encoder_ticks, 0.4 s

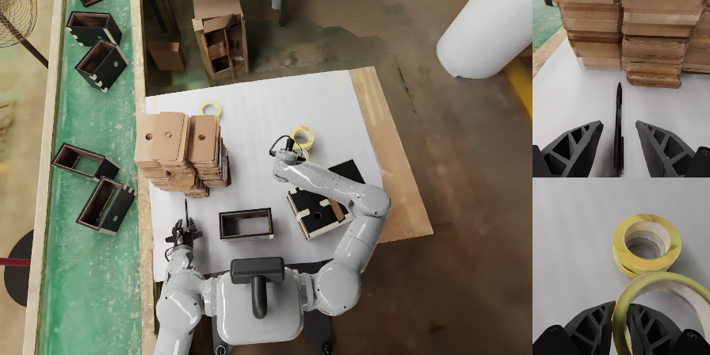R joints -13 -53 -3 -95 132 5 -74, 541 -144 125, 55 -17 -82, -30 -95 -1, 14. L joints 146 -72 -101 -127 -24 13 9, 289 313 39, 84 10 -53, 12 -99 0, 33. Camera 46 -18 1278, 32 -2 -95, -5 -100 0
1898,1447,2014,963,3545,2105,1208,14,3706,1227,894,597,1769,2197,2152,33

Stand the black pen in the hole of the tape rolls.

1902,1385,1978,1193,3418,2191,1415,0,3675,1226,922,665,1783,2164,2146,0
